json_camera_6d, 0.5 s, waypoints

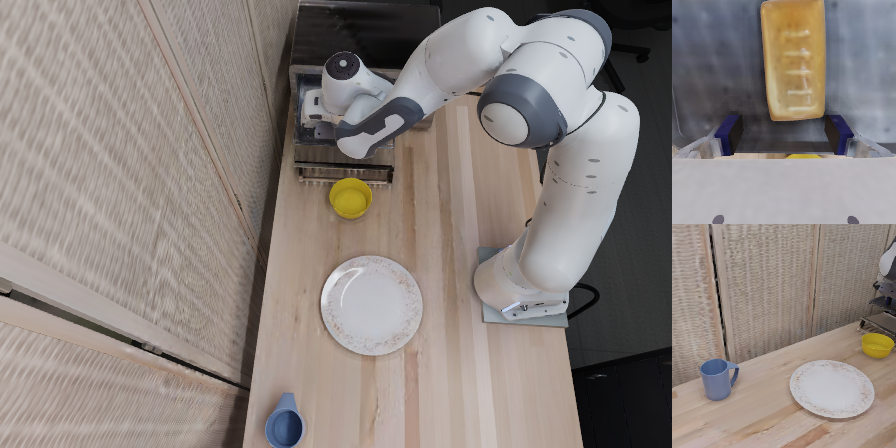R 10 -247 1157, -1 24 97, 100 4 1, 78. Camera 1084, 0 -42 -91
{"arm": {"position": [0.010, -0.247, 1.157], "rotation": [0.037, -0.970, 0.240, 0.999, 0.039, 0.005], "gripper": 0.078}}

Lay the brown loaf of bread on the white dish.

{"arm": {"position": [0.020, -0.275, 1.165], "rotation": [-0.013, -0.974, 0.226, 1.000, -0.012, 0.005], "gripper": 0.079}}
